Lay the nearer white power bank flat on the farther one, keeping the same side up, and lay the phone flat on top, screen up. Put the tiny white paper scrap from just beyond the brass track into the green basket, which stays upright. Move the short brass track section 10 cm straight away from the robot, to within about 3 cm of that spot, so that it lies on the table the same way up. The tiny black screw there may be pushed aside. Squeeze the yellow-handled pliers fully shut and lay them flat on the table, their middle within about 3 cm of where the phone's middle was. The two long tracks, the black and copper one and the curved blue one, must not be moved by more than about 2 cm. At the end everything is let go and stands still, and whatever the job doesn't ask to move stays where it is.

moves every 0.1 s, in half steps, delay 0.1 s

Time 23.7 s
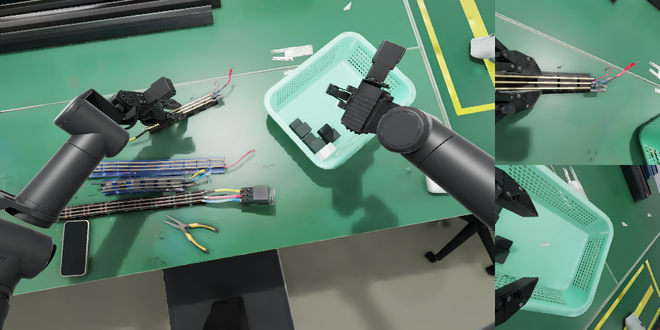C578 R573666333525582551590500457098e590578231 L445697335539586534543516411027e398614236

L500498500500500500513
L503500499500500500506
L499500509505500503500
L495498518511500505500
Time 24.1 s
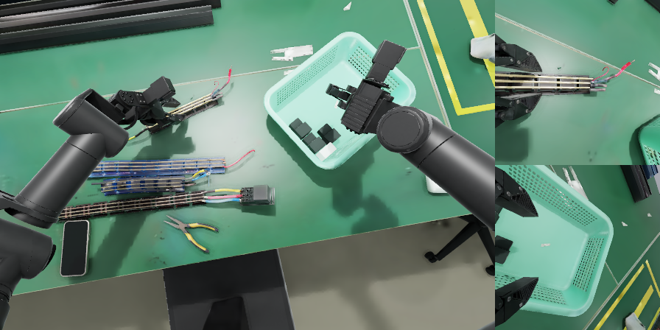C578 R573666333525582551590500457098e590578231 L444697336538585536544517412040e398614236

L494498523513500506500
L493500522513500506500
L491500520513500506500
L493500514509500504500e495492504
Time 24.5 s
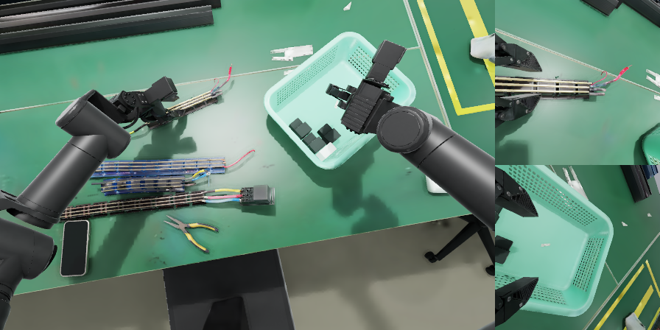C578 R573666333525582551590500457098e590578231 L443696341535583544543528414041e398614236

L493502510507500505500e495490507
L490498515507500507500
L490496518508500506500
L493498517509500504500
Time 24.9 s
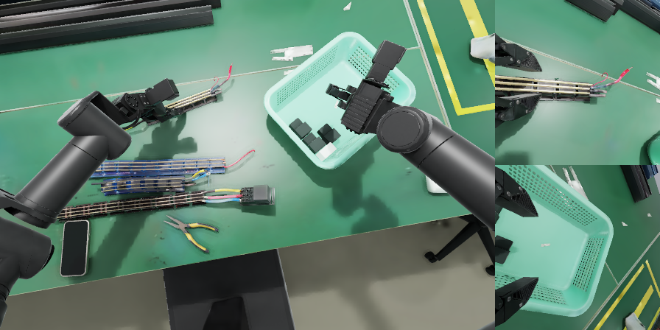C578 R573666333525582551590500457098e590578231 L442696344532581548541534416041e398614236

L492498512506500502500
L496500502
L497502501
L497502501
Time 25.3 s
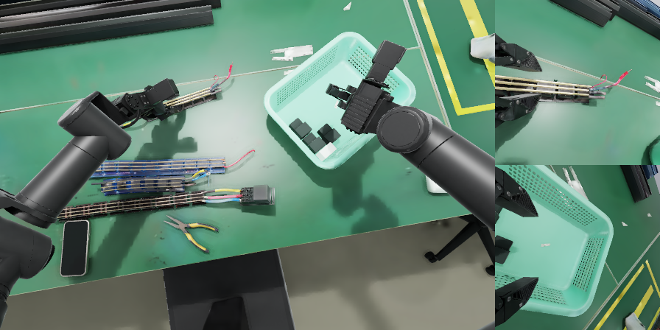C578 R573666333525582551590500457098e590578231 L442696345532581550541536416041e398614236

hold
hold
L492480490499500502540
L486458481499500502540
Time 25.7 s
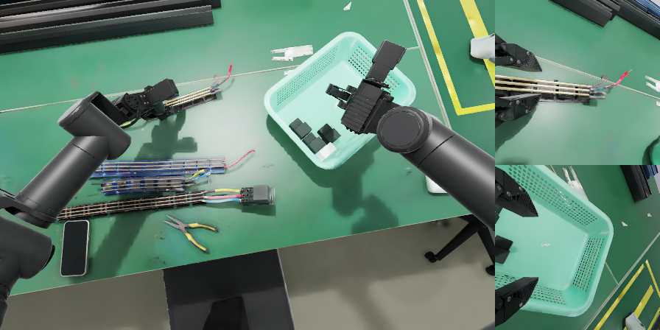C578 R573666333525582551590500457098e590578231 L440694344531581549541536416059e393613235

L481424468501500498540
L479400459501500498533
L482412466501502498521
L492430476501502498512
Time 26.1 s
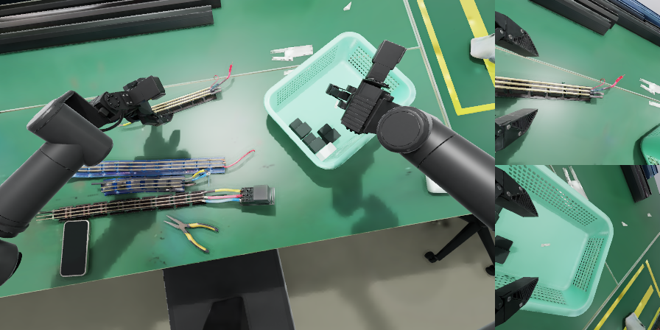C578 R573666333525582551590500457098e590578231 L436678337531581549541535416098e383612232

L495464487
L501484496
hold
hold
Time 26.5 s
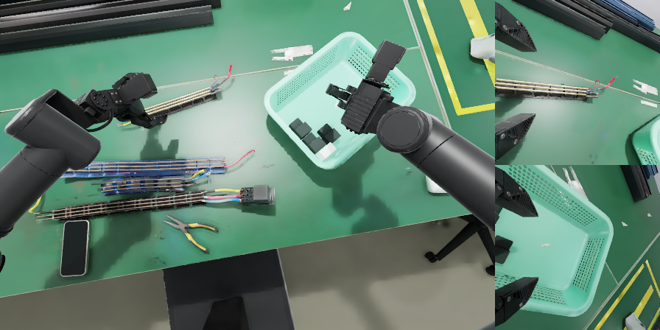C578 R573666333525582551590500457098e590578231 L436675336531581550541536416101e379610231

hold
R508502498502504501500e502500497
R534506492502514501500e505498493
R573514477503530499500e507498486
R611518462503546499500e511498481
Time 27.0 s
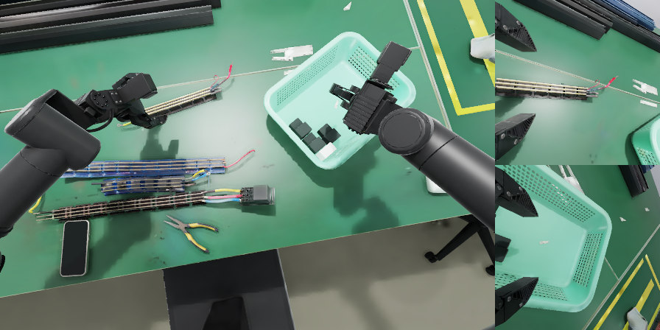C578 R580666332530581550585501447098e591577229 L436675335531581550541535416101e379610231

R637524441503558499500e512496475
R657524418502566497500e514496473
R667524393502572494500e514496469
R666522374501574491500e514498469
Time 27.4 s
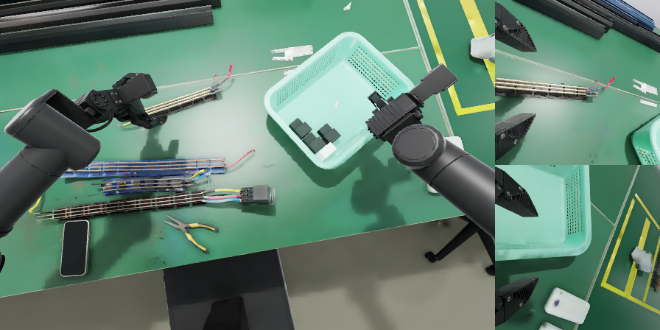C578 R614671313553579530546502411098e594577223 L436675335531581550541535416101e379610231

R653520360500570490500e511498469
R631516354500564490500e510498471
R606512362497556491500e508498474
R577508388496544492500e505500482
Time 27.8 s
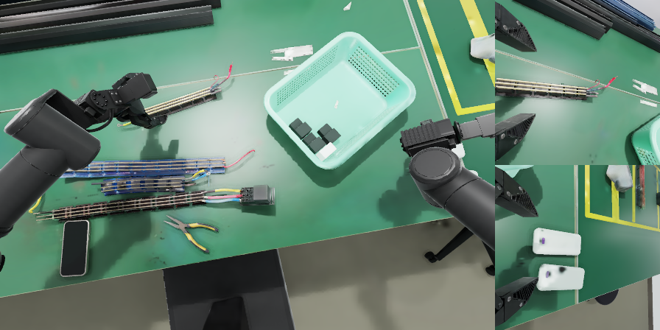C578 R637673289565576506508501400098e596577218 L436675335531581550541535416101e379610231

R545504431499526494500e504500491
R517504471499510497500e501500496
R503504492
hold
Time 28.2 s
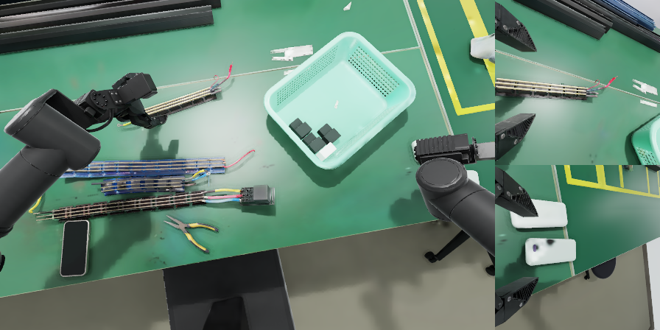C578 R643674280567574498496500400098e596577217 L436675335531581550541535416101e379610231

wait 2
R509512497
R517522497
R529538493
R538550494498498499500
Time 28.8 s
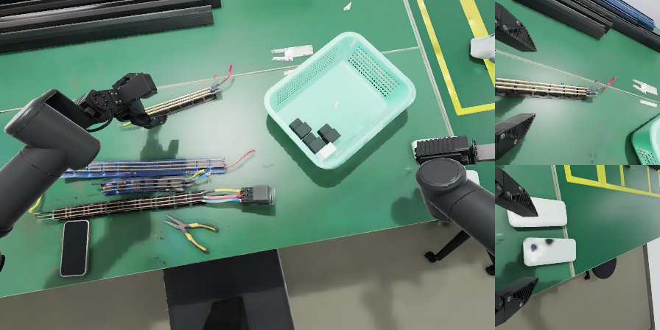C578 R646678280566575498496501400098e595578219 L436675335531581550541535416101e379610231

R543554490
R543554490
R543554490498498499500
R542548492
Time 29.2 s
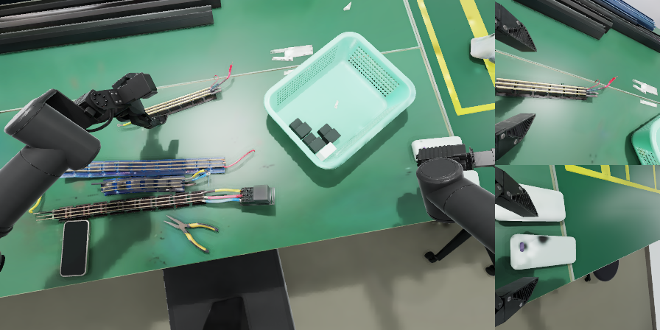C578 R654689279567575499497501400098e593582224 L436675335531581550541535416101e379610231

R528530490
R522524496
R521526497
R521524497
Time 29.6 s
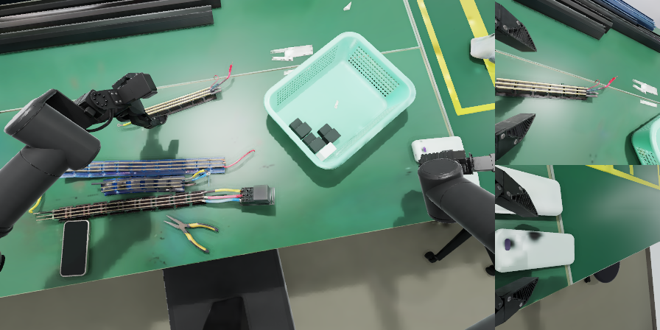C578 R659695278567574499498500400098e590586228 L436675335531581550541535416101e379610231

R519520496
R514516497e496522495
R511512498e498522492
R511514495
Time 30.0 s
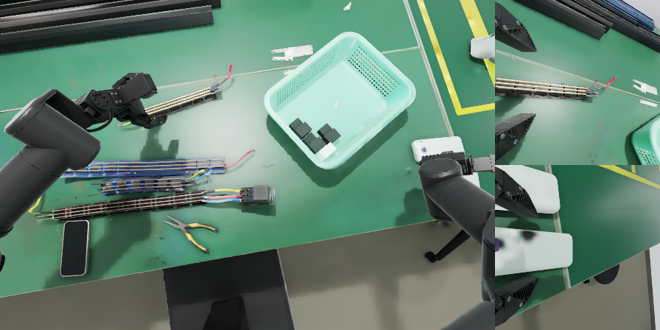C578 R662698278567574499498500400098e588590230 L436675335531581550541535416101e379610231

R512512496
R509512501
R506510502
R502506501
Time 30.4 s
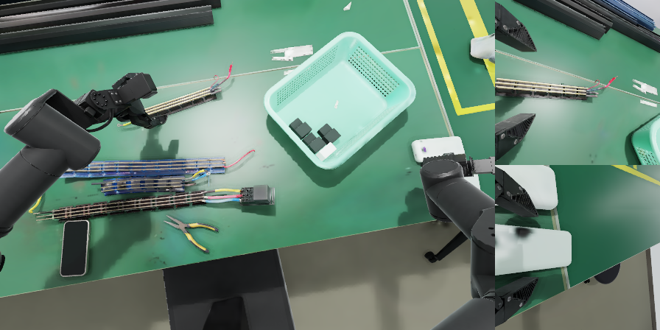C578 R664701278567574498498500400098e587593230 L436675335531581550541535416101e379610231

Re503506492
Re504504491
hold
R504498498
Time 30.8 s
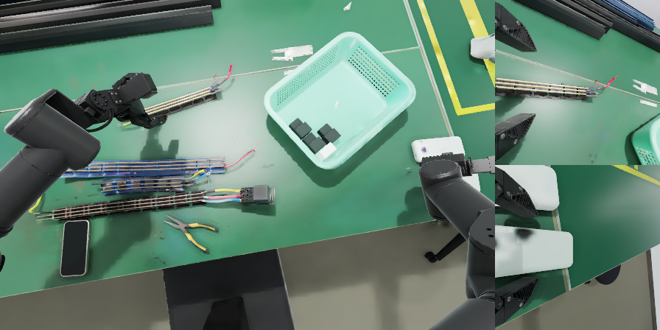C578 R664701278567574498498500400098e587594229 L436675335531581550541535416101e379610231

hold
hold
hold
hold
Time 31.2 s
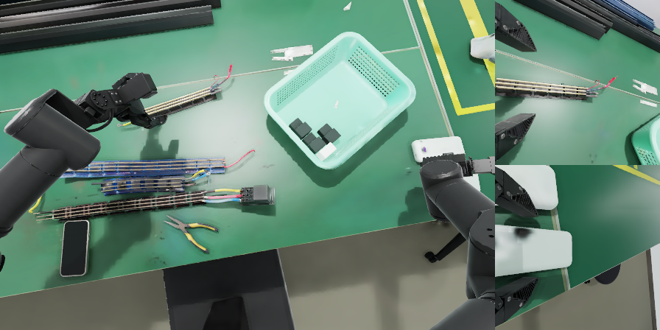C578 R664701278567574499498500400098e587594229 L436675335531581550541535416101e379610231

hold
hold
R501500498500500500460
R500500500500500500460
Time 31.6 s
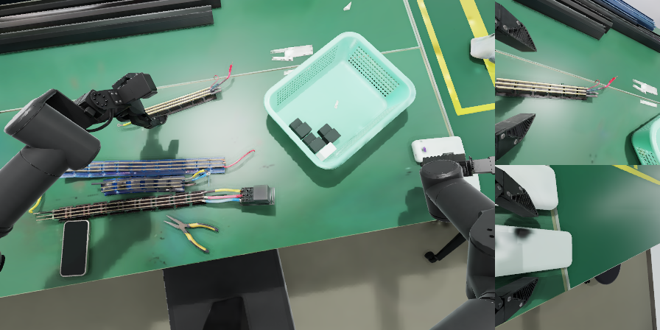C578 R664701278567574499498500400084e587594229 L436675335531581550541535416101e379610231

R500500500500498500460
R498502499500498500460
R498502499500500500460
R498502499500500500460
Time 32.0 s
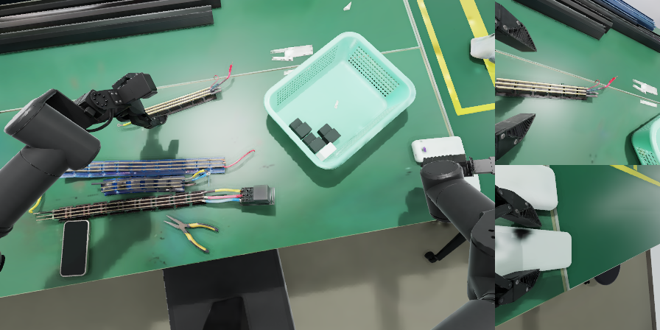C578 R664701278567574499498500400072e588593229 L436675335531581550541535416101e379610231

R498502499500500500460
R498472499
R498444499
R507420505
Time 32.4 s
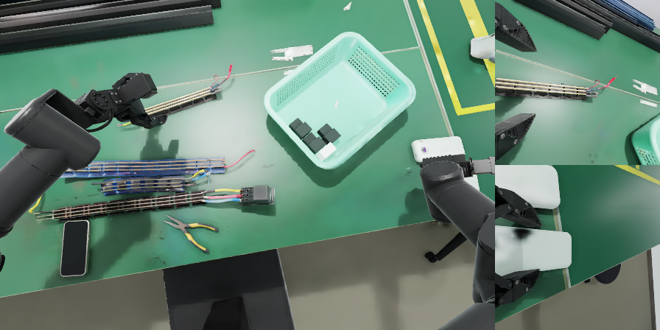C578 R663695277567575498499498400072e590589226 L436675335531581550541535416101e379610231

R510416507
R505448511
R505478511
R503492507
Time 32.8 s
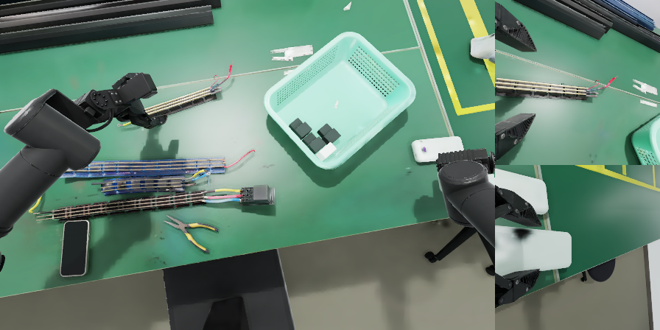C578 R664687277567574498498499400072e593583222 L436675335531581550541535416101e379610231

R503492507
R503492507
R505492506
R505494503
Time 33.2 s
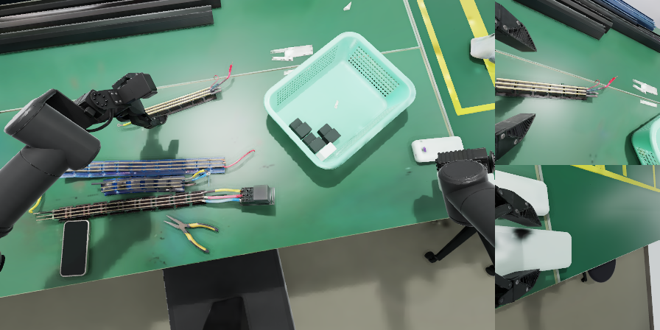C578 R664687277567574499498500400072e593583222 L436675335531581550541535416101e379610231

R503496502
R502498501
hold
hold
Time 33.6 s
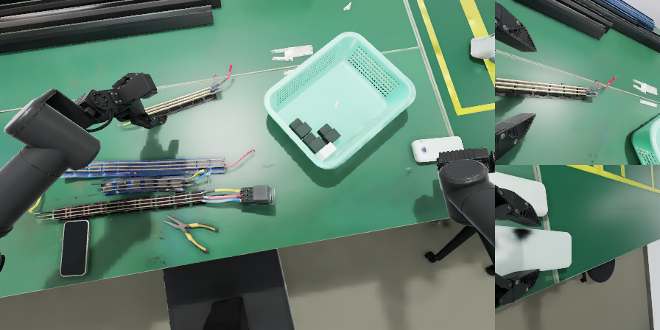C578 R664687278567574499498500400072e593584223 L436675335531581550541535416101e379610231

hold
R495500521500498500490
R490500539500494500490
R480502561500492500490
R477504569499492502490
R475504575502490501490
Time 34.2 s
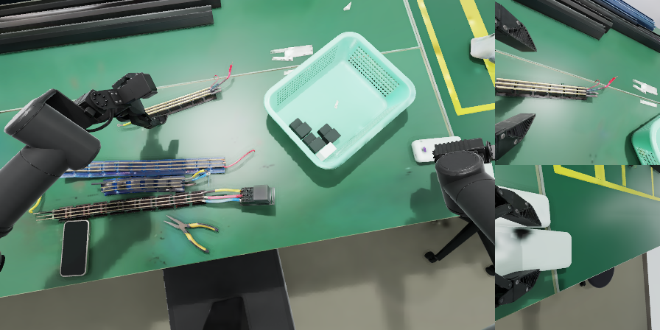C578 R662687288567574502503499400072e591586227 L436675335531581550541535416101e379610231

R479502570502490501490
R484504545
R487504537500496500490
R488506535
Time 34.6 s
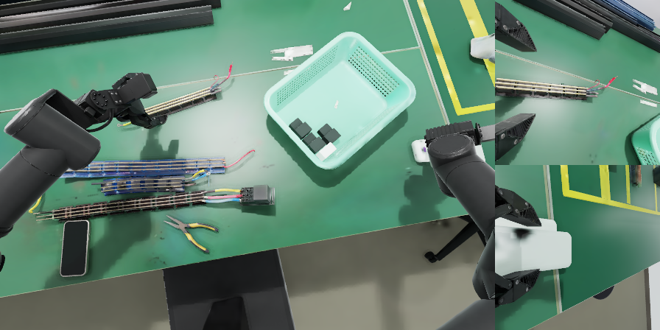C578 R659687298567574505507500400072e586589233 L436675335531581550541535416101e379610231

R486506539500494500490
R487506533
R495504518
R496510509
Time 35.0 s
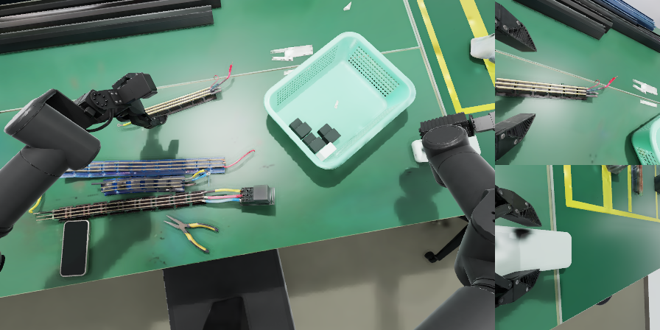C578 R657688304567574507510500401072e583592237 L436675335531581550541535416101e379610231

R495516504
R494520501
R496520502
R497518501
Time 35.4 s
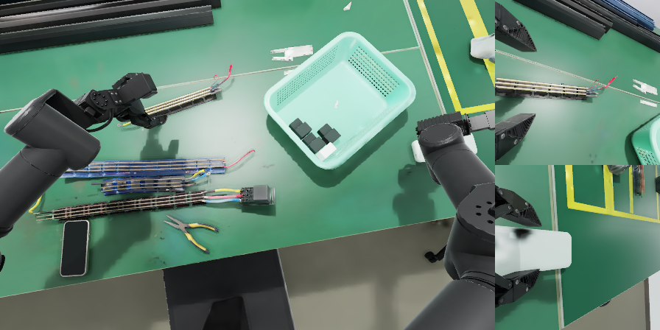C578 R657690305567574507510501401072e581594239 L436675335531581550541535416101e379610231

R496518502
R497514501
R497508501
R497504498
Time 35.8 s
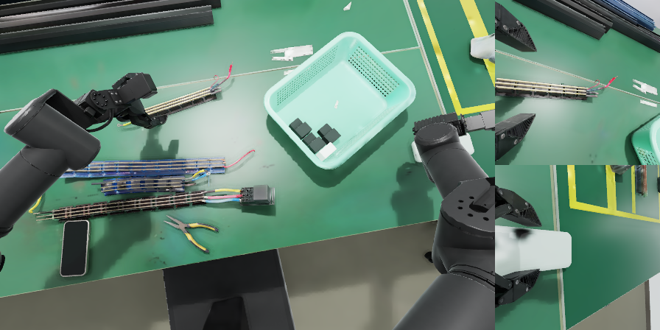C578 R657692305567574507510500401072e579597240 L436675335531581550541535416101e379610231

R497504498
R497504498
hold
hold
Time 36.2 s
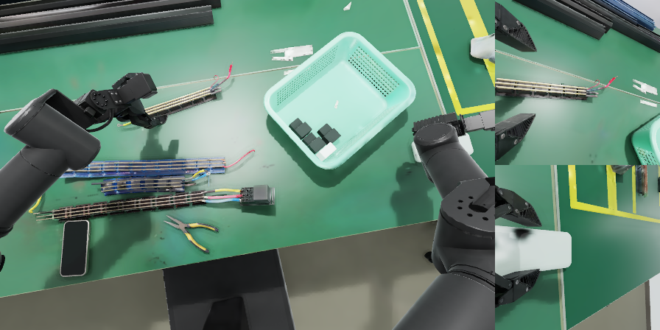C578 R656693305567574507510500401072e579596240 L436675335531581550541535416101e379610231

R501500498500498500527
R501500498500498500527
R498500499498500499524
R493504503499498502512
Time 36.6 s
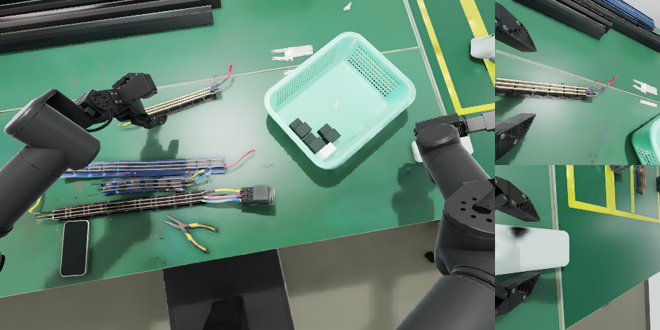C578 R657692305567574507510500400095e580595239 L436675335531581550541535416101e379610231

R482484502
R473462496
R455434498
R438416499
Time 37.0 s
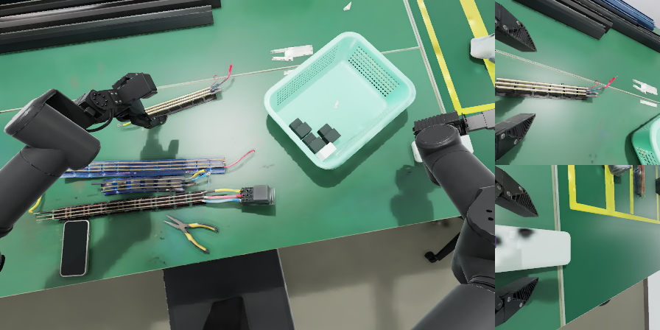C578 R651683303567574506510499401098e586588233 L436675335531581550541535416101e379610231

R432406500
R432404500
R444422503
R458442505
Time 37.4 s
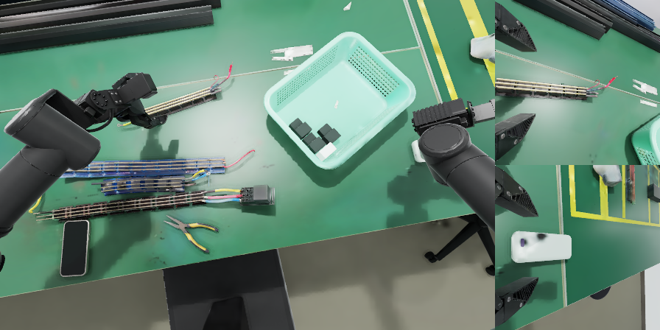C578 R639666303567574507511500401098e592580226 L436675335531581550541535416101e379610231

R479470503
R493488503
hold
hold
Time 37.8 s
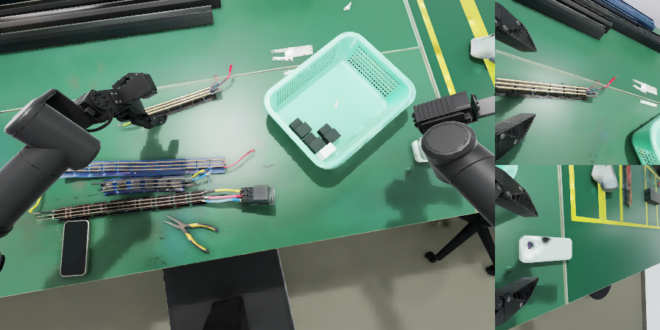C578 R638664303566574508511500401098e593578224 L436675335531581550541535416101e379610231

hold
L501500503502502501500e498500499
L501496506503504502500e497496501
L502492508507508505500e494492501
L502490511508514506500e490488500
L502488511512518508500e487486501
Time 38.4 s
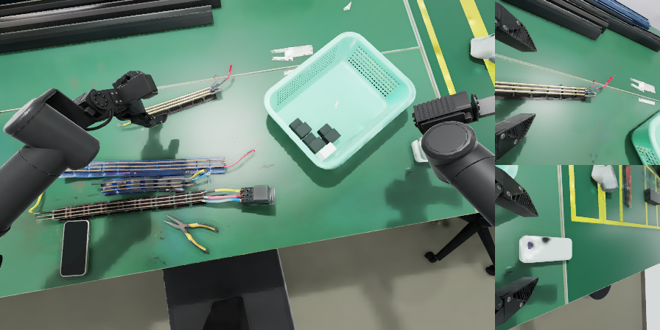C578 R638664303566574508511500401098e593578224 L437673337533579551534541415101e378608231

L501486513513522509500e484482502
L500486510514526512500e483478503
L501486506514530515500e481474504
L498490499514532515500e479472503
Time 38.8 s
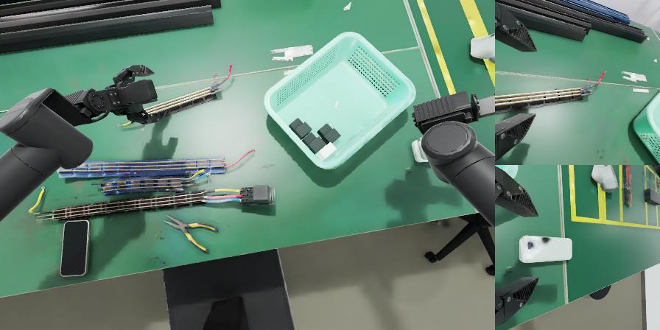C578 R637664303566574508511500401098e593578224 L438670338536577552516550415101e375605231

L497494491513536516500e477470501
L491500482511538520500e476468500
L488506472508540520500e477466499
L480512462507542522500e475464498
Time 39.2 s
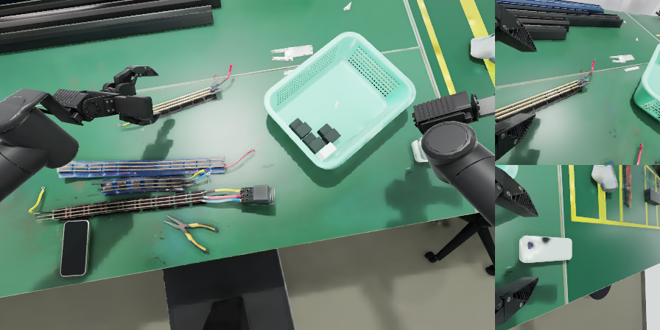C578 R637664303566574508511500401098e593578224 L438669333542578547482557420101e369598231

L468520451504544522500e475462495
L457526439500544524500e473462494
L444530430496544524500e472462491
L436532420493544524500e473462489
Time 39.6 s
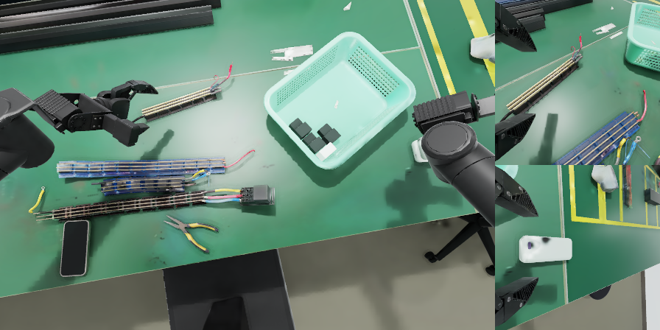C578 R637664303566574508511500401098e593578224 L432674322543584534453553429101e365591230

L422534413490542525500e473464486
L415534401487540523500e472464484
L405532394484538523500e474464482
L397528389481536521500e476466481
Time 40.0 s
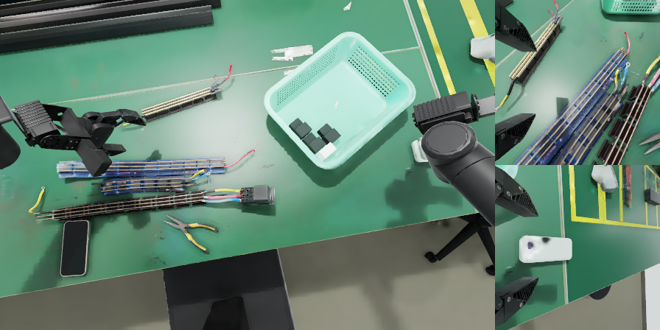C578 R637664303566574508511500401098e593578224 L416680302536592514426537444101e360584227

L394520386479534520500e476468481
L387514385478532519500e477470480
L390508384476530518500e480472479
L392502388477526516500e480476479
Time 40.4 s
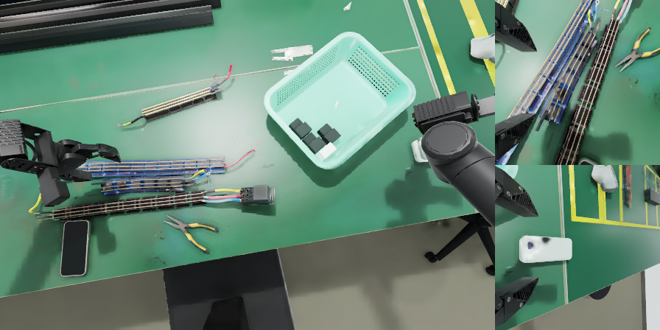C578 R637664303566574508511500401098e593578224 L395684277525596492411519459101e355578223

L399494392477522513500e483478479
L407488398478520511500e485480480
L416486407479518510500e485482483
L428484417480514508500e489484485
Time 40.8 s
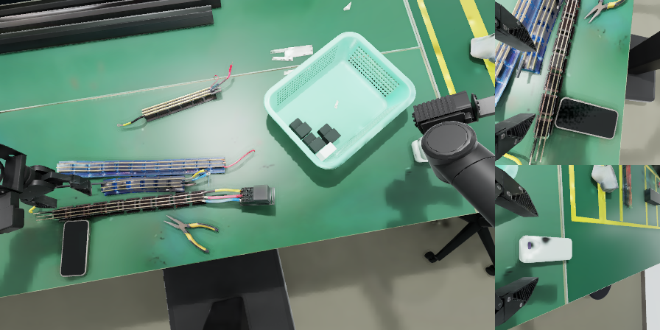C578 R637664303566574508511500401098e593578224 L377682256515595473404507471101e352575219

L439484430483510508500e490488486
L451486445487508505500e492490487
L463488458491508503500e494492491
L478492475494504501500e496494495
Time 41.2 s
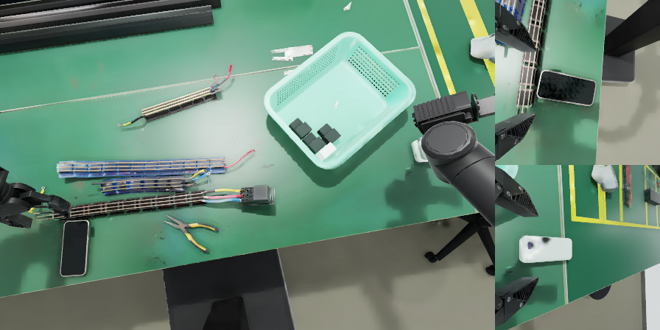C578 R637664303566574508511500401098e593578224 L367679244509592463403501477101e350573217

L491496492e499498497
L497500498
hold
L498502496
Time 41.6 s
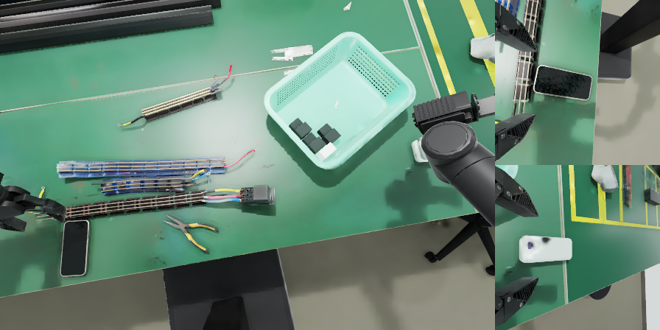C578 R637664303566574508511500401098e593578224 L366678244509592462403501478101e350572216

L498502496
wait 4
L503512495500504500500
L504524491500508500500
L512544482500512500500
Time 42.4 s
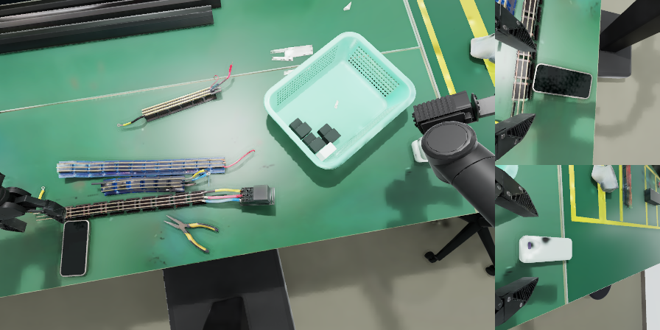C578 R637664303566574508511500401098e593578224 L365682242507592462402500481101e350575217

L516558477500516500500
L519562472498518499500
L517558475498516499500
L514538483498510499500
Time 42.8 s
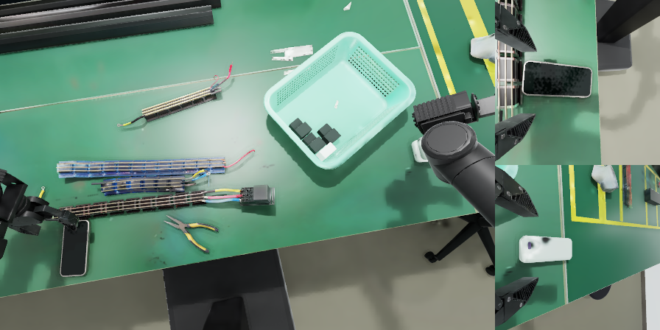C578 R637664303566574508511500401098e593578224 L367693237503592461400499492101e351579217

L510530485
L508530488501504498500
L507530486
L507524490
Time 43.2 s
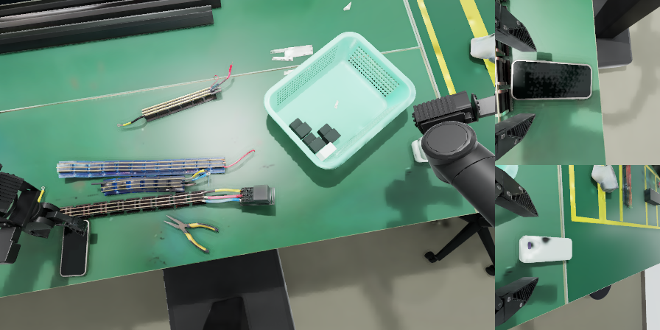C578 R637664303566574508511500401098e593578224 L368699235502592461400500495101e352582218

L505518493500502500500
L503516495
L503514495
L505514493
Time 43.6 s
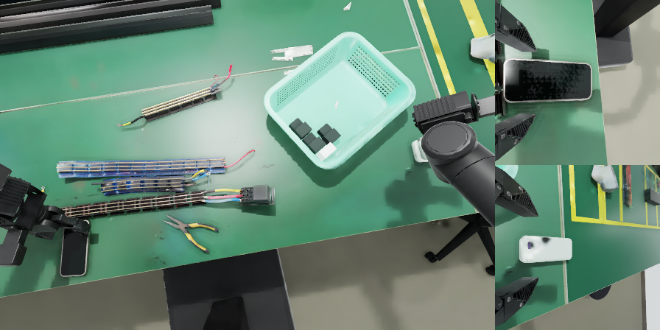C578 R637664303566574508511500401098e593578224 L368702234502592461400500495101e352584218

L505514493
L503512495
L504506498
L504502501
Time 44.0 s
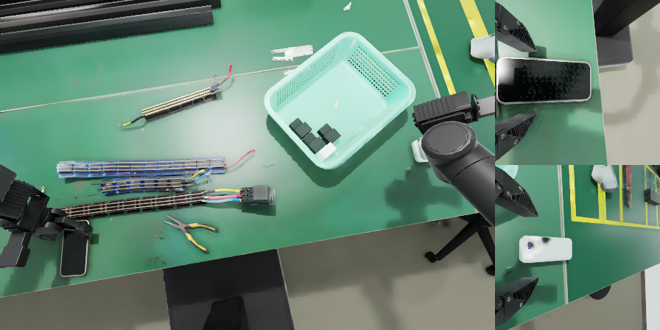C578 R637664303566574508511500401098e593578224 L368703232502592461400500495101e352585218

L503502502
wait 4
L502500501500500500460
L500500500500500500460
L500500500500500500460
